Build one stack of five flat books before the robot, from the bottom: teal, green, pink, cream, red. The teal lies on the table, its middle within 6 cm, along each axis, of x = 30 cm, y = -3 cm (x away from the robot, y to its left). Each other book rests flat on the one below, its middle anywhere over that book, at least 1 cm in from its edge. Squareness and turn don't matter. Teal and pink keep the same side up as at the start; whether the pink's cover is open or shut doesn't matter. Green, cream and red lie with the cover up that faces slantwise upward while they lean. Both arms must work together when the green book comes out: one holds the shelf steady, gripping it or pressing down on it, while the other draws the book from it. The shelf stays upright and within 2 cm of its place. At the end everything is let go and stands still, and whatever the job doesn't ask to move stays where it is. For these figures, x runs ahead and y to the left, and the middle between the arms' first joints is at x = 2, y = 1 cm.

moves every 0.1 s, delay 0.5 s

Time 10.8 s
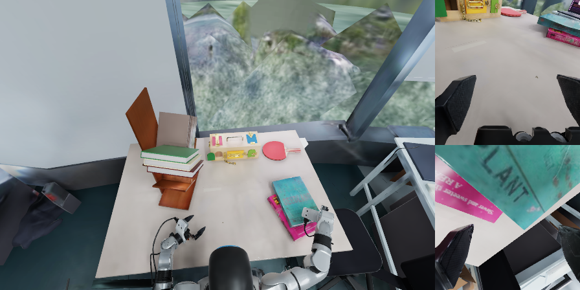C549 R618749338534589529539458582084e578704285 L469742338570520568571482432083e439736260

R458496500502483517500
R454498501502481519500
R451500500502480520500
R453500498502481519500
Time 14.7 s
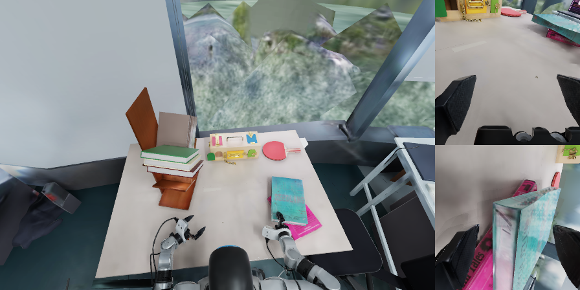C549 R564750342501551586505414551072e581706268 L469742338570520568571482432083e439736260

R496500503507498498460
R495499499502498499460
R495503498499498500469
R495503498499498500470
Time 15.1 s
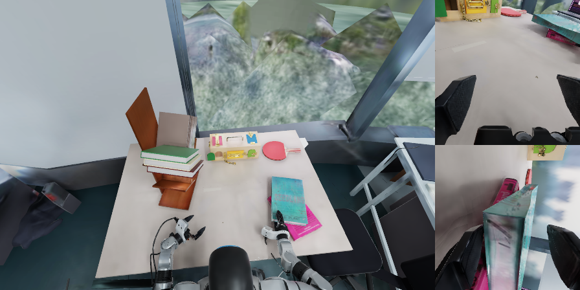C549 R565750347504525597503403525060e579716267 L469742338570520568571482432083e439736260

R495503498499498500471
R495502498499499500471
R496481499506499500490
R496459499514499500490
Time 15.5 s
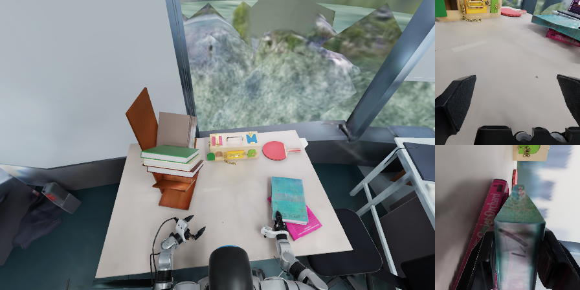C549 R565749349503515599501401515031e577719267 L469742338570520568571482432083e439736260

R498462500513499500490
R501472503510500499490
R503483504506501499490
R503489503505501499490
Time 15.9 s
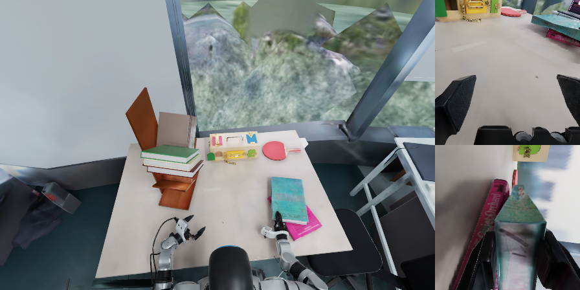C549 R564749349503515599500401515030e577719267 L469742338570520568571482432083e439736260

R503490503504501499490
R503491503504501499490
R502492502503501499490
R501494502
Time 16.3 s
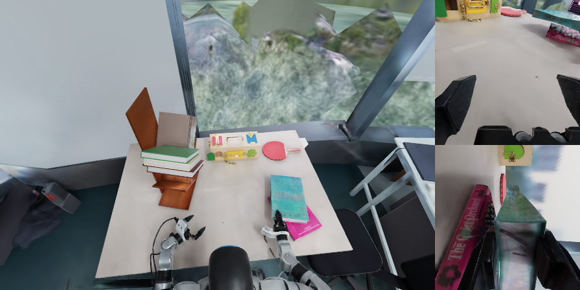C549 R563742348501508600502400508030e578718265 L469742338570520568571482432083e439736260

R500496501
R499498501
hold
hold
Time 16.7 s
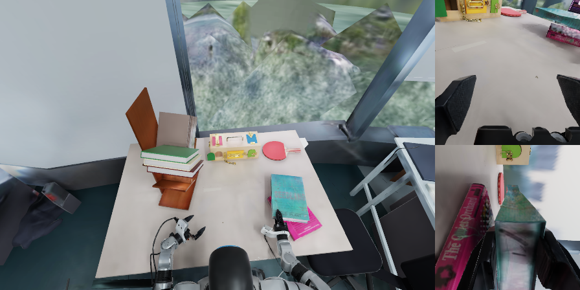C549 R563741348502506600501400506030e578717266 L469742338570520568571482432083e439736260

hold
hold
R488500494500491500490 L504490502505501507500
R477500487499483499490 L508480504509502514500
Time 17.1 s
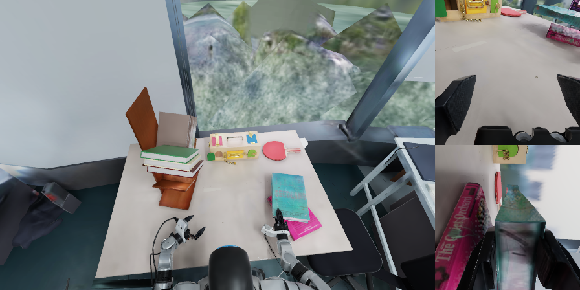C549 R564740349502505600501400505030e578717266 L469742338570520568571482432083e439736261

R467501482498477500490 L511473504512503519500
R464500482499476501490 L512472504513502519500
R464501482499476501490 L512473505513502519500
R465503480498476500490 L511473505513502520500
R466505479497476500490 L510474505513502520500
R467505479496477500490 L510474505513502520500
R467505479496477500490 L510474505513502519500
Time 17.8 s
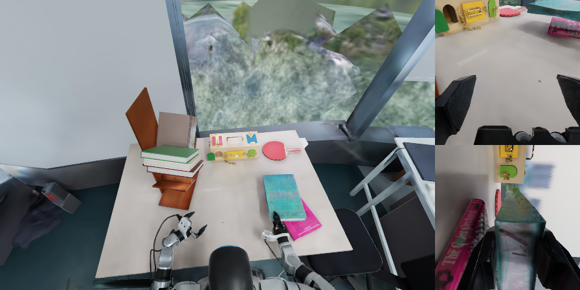C549 R557739345484505599498400505030e580712264 L472736339569524568570501429083e436734263

R468504479496477500490 L509475505512501519500
R468505478496477500490 L508476506512501519500
R469505478496477500490 L508475506512500520500
R469505478496477500490 L507476507513500520500
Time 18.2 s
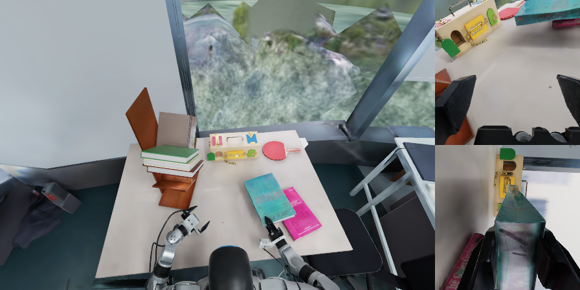C549 R544738338455505589496400504030e581707265 L476726341565530570564529429083e432729269

R469506478496477499490 L506476507512500519500
R469507478495478499490 L506477508512500519500
R469507477495478499490 L506475508512500519500
R472512478495479500490 L505478507512500519500
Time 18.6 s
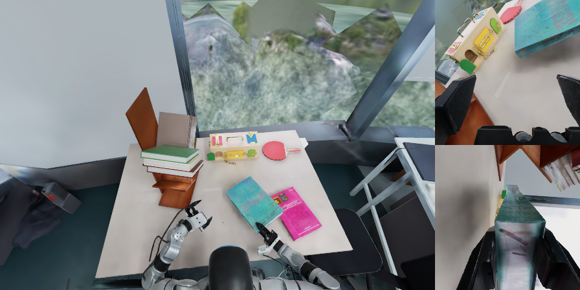C549 R533738331432507573493400504030e582705267 L480716342560534572551554433083e429721278

R475516480495481500490 L504481507510499517500
R482517485495486499490 L502485507508499512500
R491519490495493499490 L500488507506498509500
R497519495496498500490 L498489507505498507500
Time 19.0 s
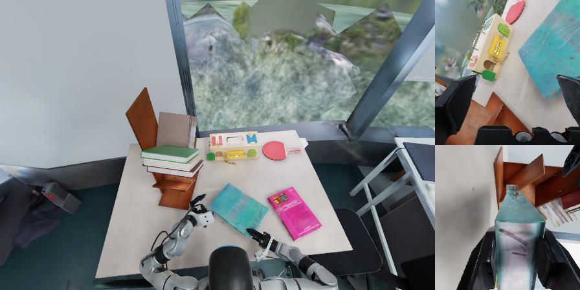C549 R521738324414510549490401502030e581707271 L484706344554536576533574442083e429710287

R499517498497500501490 L499487506505498506500
R499513499 L497489507504498504500
R499511499 L497489507504497503500
R499510499497500502490 L497489507505498503500
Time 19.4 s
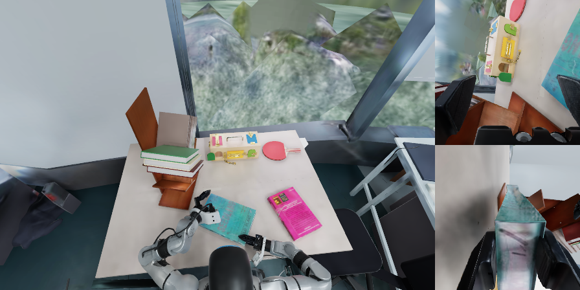C549 R513742318405512529488401501030e579711275 L488700345549537579515585450083e430701292

R499509499497500502490 L498488506505498503500
R499509499 L497489506504498502500
R499508498 L497488506504498502500
R498505499 L496491506503498501500
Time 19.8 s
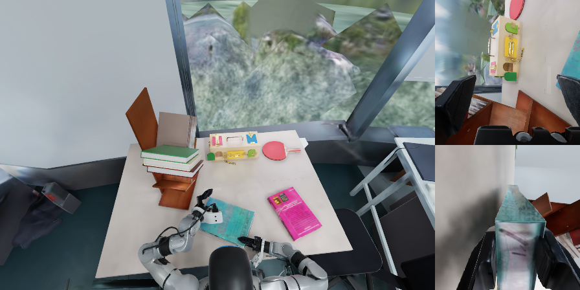C549 R513747317405513528487401502030e578715275 L489698345547539579508588453083e431697294

R498502499 L497491505503498500500
R498500499 L496492505503497499500
L496491505503497498500
L497491504503498498500
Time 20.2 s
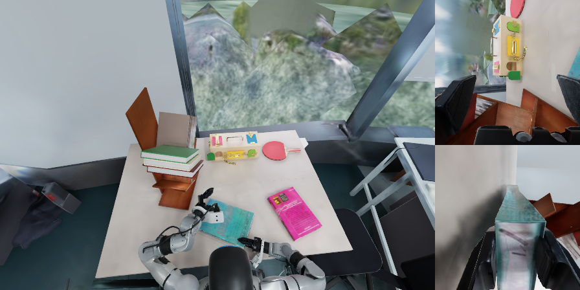C549 R513751317405513527487401502030e577717276 L489696346546539580503589455083e431695294

R498500499 L498491504503498498500
L498492503503499499500
L498494503
L498496502
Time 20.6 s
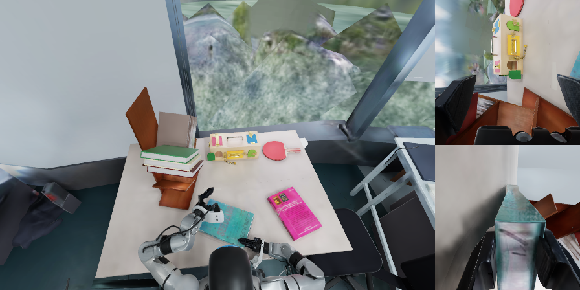C549 R513751317405513527487401502030e577717276 L489696346545539581502590455083e431694294

L499498501
hold
hold
hold
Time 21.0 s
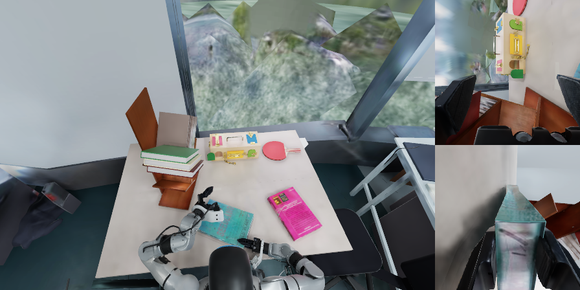C549 R512751317405512527488401504030e576717276 L489695347544537582503590457083e431694295

L503490502504500507500
L507480504508500514500
R500500500500500500514 L506477505509497519500
L502481507507494521500
R500500500500500500514 L498482508504490520500
R501500500500500499505 L493483509502486519500
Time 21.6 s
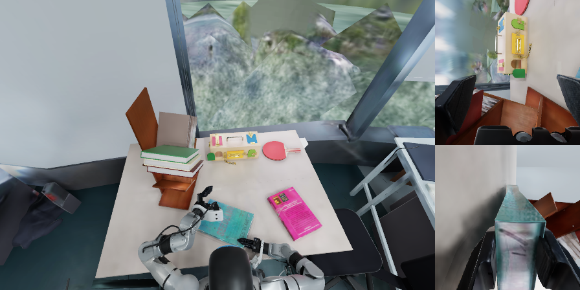C549 R512751317405512528489401504030e576718276 L488693347544535583503591459083e432693295

R502501499498500492509 L489485508500483517500
R502501499495500484507 L484486508499480515500
R503499500494500480510 L481487508498477512500
R501498500494500480507 L480487508497476511500
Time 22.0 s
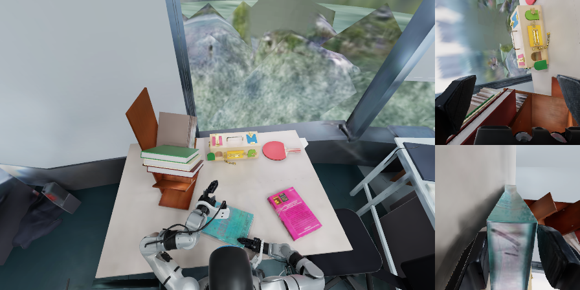C549 R512751317405512528489401504043e576717276 L492681348535532588483595473083e437681297

R502499499494500480510 L478488507497475509500
R502499499493500480507 L477487507497475509500
R516498495495501487505 L479489506497477508500
R529497491497501493500 L480489506497479507500
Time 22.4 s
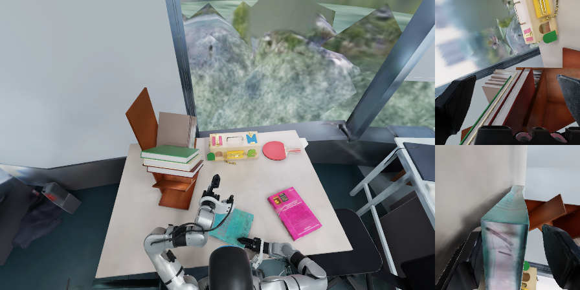C549 R513752317407525526477403508054e578714276 L489672349512533594469591472083e445668295

R536498489498501496500 L482491505498482506500e521486488
R523482493497504501500 L483490504499482506500e522486487
R514470497495508504500 L482493503497482505500
R505461499494510507500 L481494505497482505500
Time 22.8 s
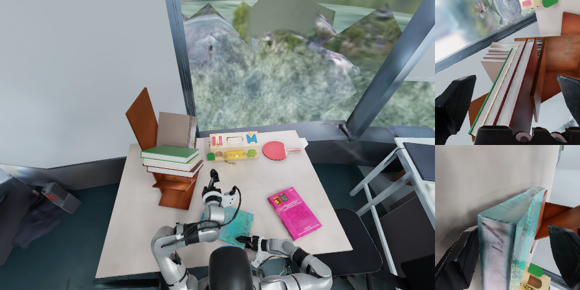C549 R514752316416548524454412514065e580707276 L484665350483533593466587463083e454659292

R495461504493511508500 L480491503497482505500
R489462509492511508500 L481488502498481505500
R486466510492511507500 L482488502499482505500e524499495
R482472515493511506496 L485492501499488503500e517498494
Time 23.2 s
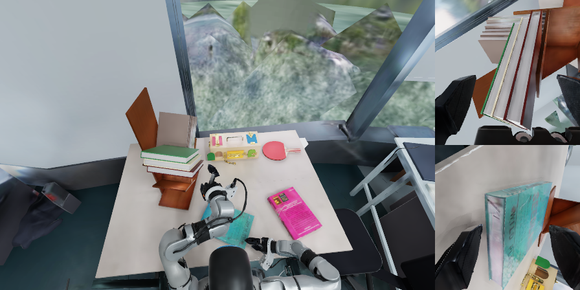C549 R525748313419553525451415519066e581696273 L481659351463530588466584457083e462654289

R476477518493510506500 L487498501499493500500
R472479522493510506500 L489502502499495499500
R484488514494507502500 L492501501500496499500
R484493515495507501500 L493501501500497499500
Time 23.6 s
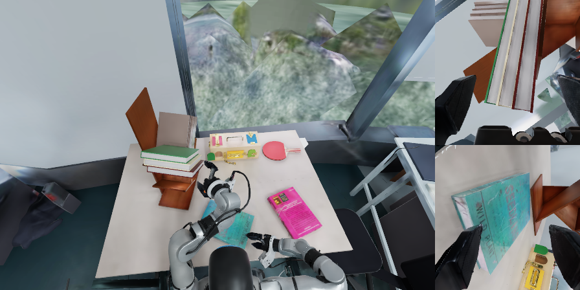C549 R523735315418548531462414532066e580686272 L477655352446528579468581450083e470653288

R479494519495507501500 L494501501499497499500
R472491524495509503500 L495501500e504498495
R485498517495507499500 L497501500e505498495
R486502517494508499492 L498502500
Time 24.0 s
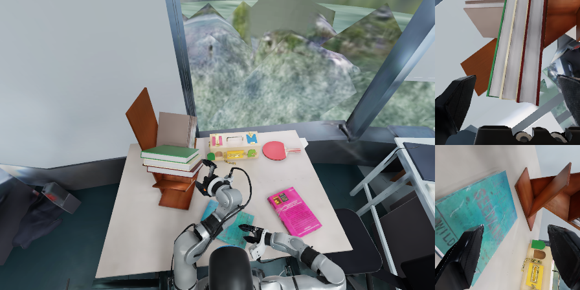C549 R514726320417544536473414543063e580688273 L476653352440527576470580448083e473652286

R481498520494508500492
R473494524494509502500
R486501518495508500500
R486502519495508500500
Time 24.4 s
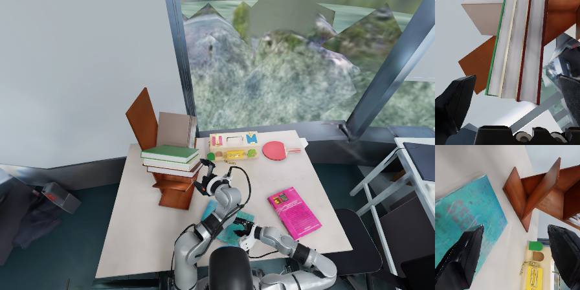C549 R504721326417541539480415548063e579699281 L474653352439528574472580447083e474652286

R481497523495508501500
R472491527495509502500
R487498522496508500500
R486498522496509501492
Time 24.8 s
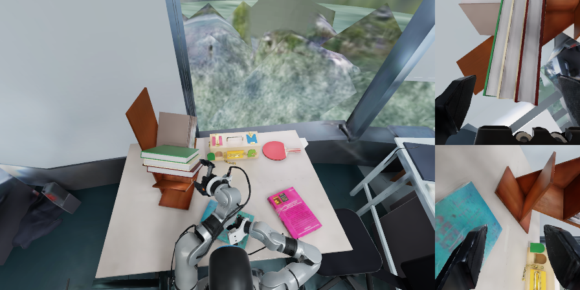C549 R495718331419541541486417555056e573706292 L474654352439528574472580446083e474652286

R481493524496509502492
R471488527496509503500
R485493522498508502500
R485494523498508502500
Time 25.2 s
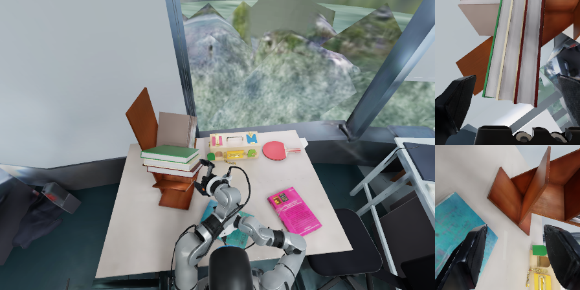C549 R485717337420542544492421561056e563708302 L474654352439529574472580446083e475652286

R480490525498509503500
R471486528497509504500
R485491523498508502500
R485495524498507502494
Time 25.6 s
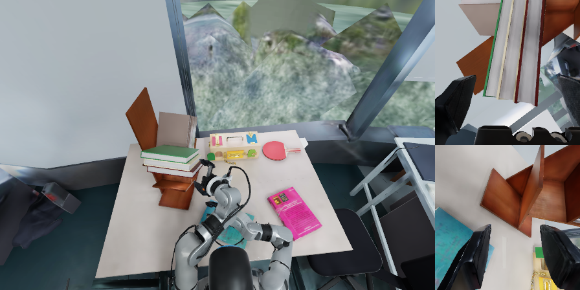C549 R476715342422543547499425566048e552708309 L474654352439528574472580446083e475652285

R479496526499506502494
R472495527499506503500
R484495524501506501500
R489499521502504500500
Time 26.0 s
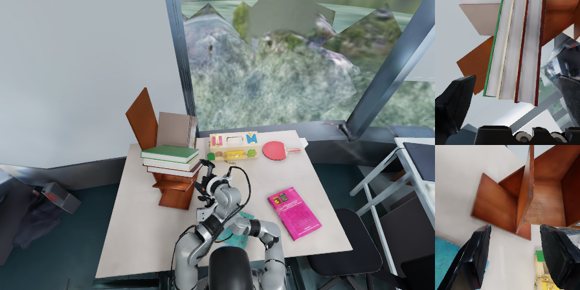C549 R467713349425542550506429570048e541706312 L474654352439528574472580446083e475652285

R490500519503502500500
R488502516503501500500
R491501514504501500500
R492499512504501499500
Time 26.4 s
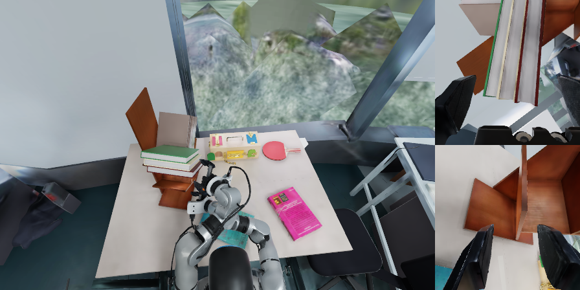C549 R459713355426543552512433573043e531704313 L474654352439528574472580446083e475652285

R493497510504500499500
R494497509504500499500
R495498508503500499500
R494498507503500499500
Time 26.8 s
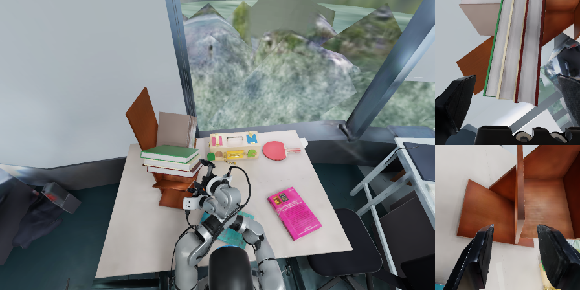C549 R454715360427543553514433573043e525703312 L474654352439528574472580446083e475652285

R494498507503500499500
R496497505503500499500
R499495504504500499500
R500494502504500499500
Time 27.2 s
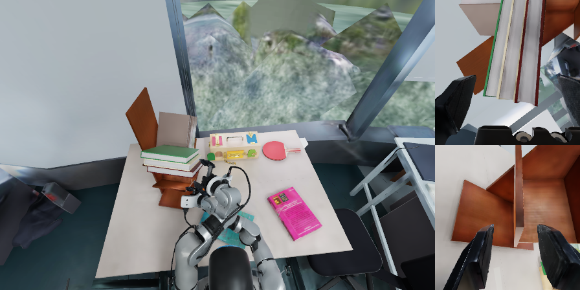C549 R452716363427543554515433573043e522703311 L474654352439528574472580446083e475652285

R499494501503500499500
R499494501503500499500
R500495502
R499496501
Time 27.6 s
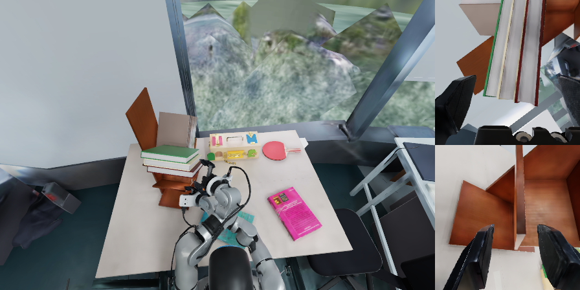C549 R450718364427543554515433573043e519702310 L474654352439528574472580446083e475652285

R499497500
R499498500
hold
hold
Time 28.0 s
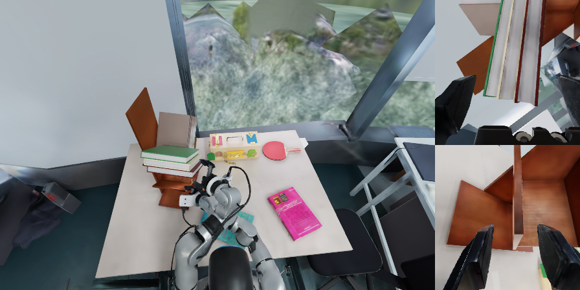C549 R450717364428542555515432572043e519702310 L474654352439528574472580446083e475652285

hold
hold
R496502502501499502492
R492505505503499505492
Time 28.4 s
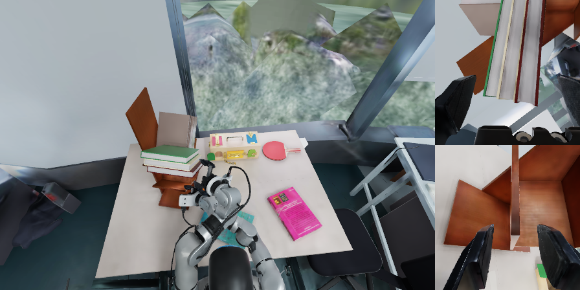C549 R450716365428542555514431571043e518701310 L474654352439528574472580446083e475652285

R494504505502499504481
R499503504501500502485
R502502502500501500492
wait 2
R501502500
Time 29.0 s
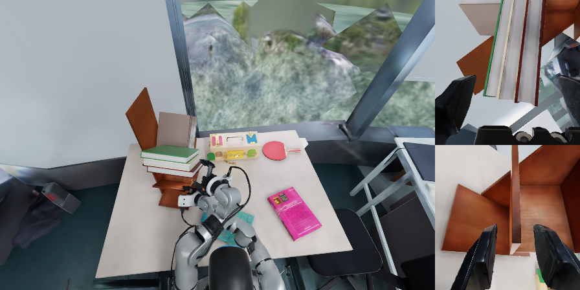C549 R448717365426538555515430570032e517702310 L474654352439528574472580446083e475652285

R501502500500500500480 L485499502501500500500
R501502500500500500480 L470499504
R501502500500500500492 L475501504
R501502500499500500492 L478497501501502501500
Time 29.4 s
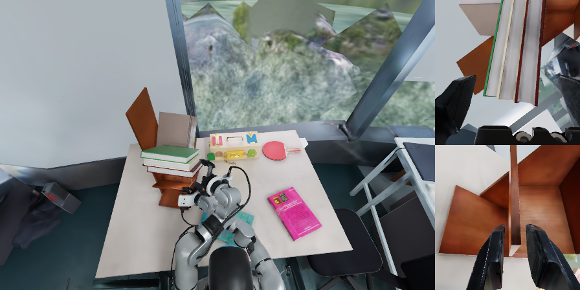C549 R448717366425537555516430569021e516702309 L474654352439528574472580446083e474652285

R501502500499500500492 L475493499502503500500
R501502500 L469489495500505498500
L472488494499506498500
L473488494498506498500
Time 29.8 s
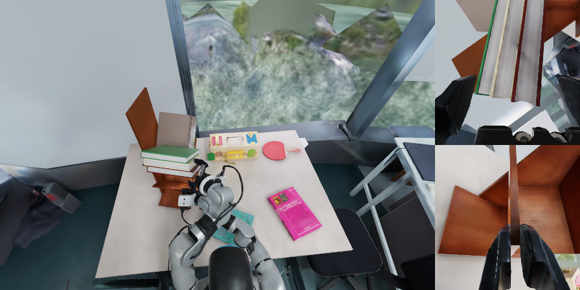C549 R448717366425537556517429569009e517702309 L467654352439529573474580446083e469651285

L473489495498506499500
L473489496498507498500
L471489497499506497500e472512498
L486482498503506500484e483509502
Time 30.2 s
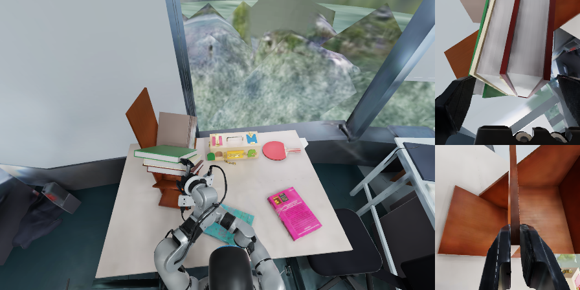C549 R448717366425537556517429569009e517702309 L457651351442530576476582449083e460650281

L502475497506506503484
R501502500 L510477497505505503492
L509480501503504502483
L507482504502503501484
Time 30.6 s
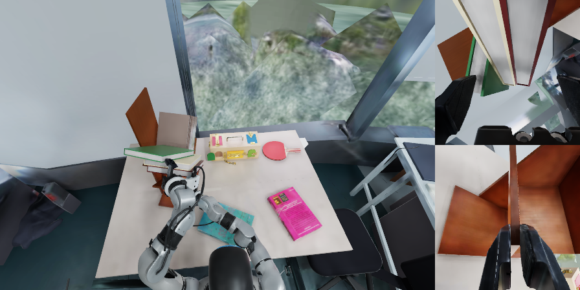C549 R448717366425537556517429569009e517702309 L445647348449535579477583449083e450651276

L505486506501502501491
L504490506
L505492505e507501511
L505493505e507502511
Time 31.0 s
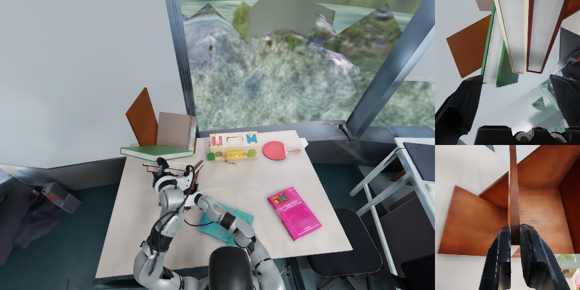C549 R448717366425537556517429569009e517702309 L443640348453531583474585454065e447653277

L504492503
L504491502
L503495503
L503498503
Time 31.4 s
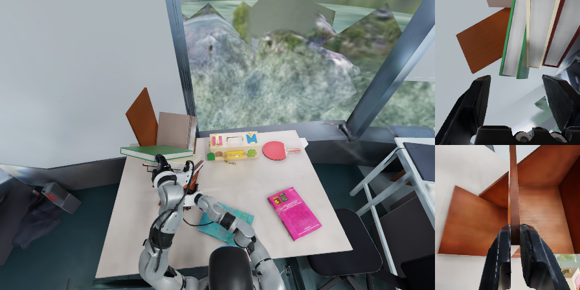C549 R448717366425537556517429569009e517702309 L443635349453529584473585455052e450652279

L503501502
L504502502
L504502502
L505502502
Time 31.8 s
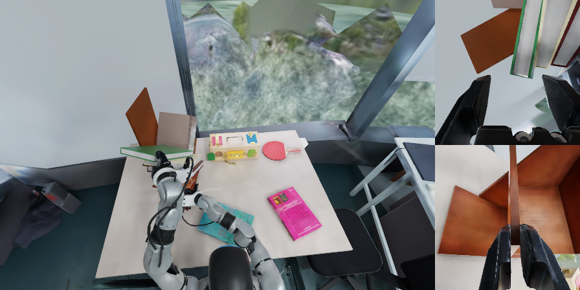C549 R448717366425537556517429569009e517702309 L444632350454529584473586456052e452652281

L504502502
L502501501
hold
hold
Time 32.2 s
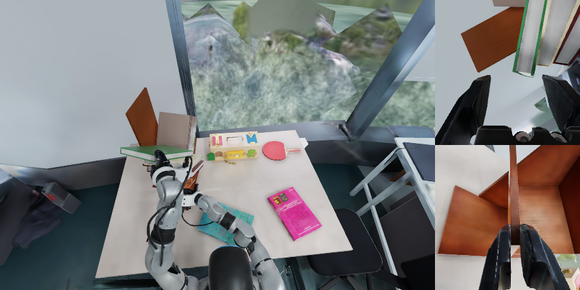C549 R448717366425537556517429569009e517702309 L443631350454529584473586456052e453652282

hold
hold
hold
hold
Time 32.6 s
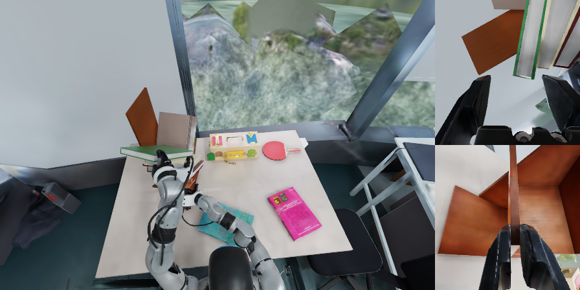C549 R448717366425537556517429569009e517702309 L444631351455529584472585456052e454652282

L495504505
L490507511
L486508515500500500495
L485508515501500500495
L484507514501500499495
L485507514
L490504509501500500488
L496502503501501500489
